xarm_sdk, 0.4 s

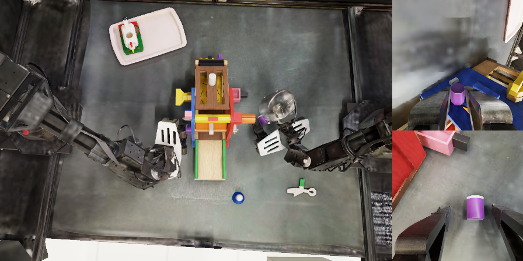R 26 -149 22, 62 37 -69, 49 -87 -3, 46. L -22 73 59, 68 -22 -70, 72 5 69, 19. Camera -225 26 863, 25 2 -97, 5 -100 0
right.set_servo_cartesian([26.4, -148.6, 22.0, -177.8, -46.3, 27.6])
right.set_gripper_position(620)
left.set_servo_cartesian([-21.5, 73.4, 59.1, 135.4, 11.1, 82.8])
left.set_gripper_position(257)

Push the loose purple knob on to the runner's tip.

right.set_servo_cartesian([30.9, -157.5, 12.0, -180.5, -45.9, 29.1])
left.set_servo_cartesian([-21.4, 72.9, 54.3, 135.2, 10.5, 82.4])
left.set_gripper_position(0)
